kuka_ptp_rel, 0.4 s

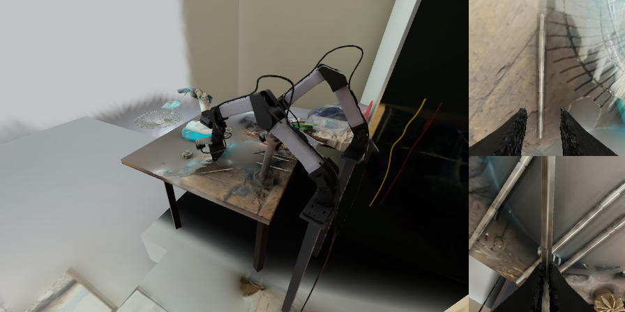R joints 25 126 81 -46 -4 -29, 349 -60 76, -4 5 -100, 79 -60 -6, 7. L joints -1 148 124 -58 -6 -54, 529 239 92, 14 10 -98, 80 -60 6, 33. Camera -78 815 645, 53 -64 -55, -77 -64 0

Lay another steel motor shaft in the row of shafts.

R: PTP_REL {A1 2.19, A2 -1.89, A3 -7.76, A4 5.56, A5 -0.16, A6 18.03}
R: GRIP(0.0)
L: GRIP(34.0)
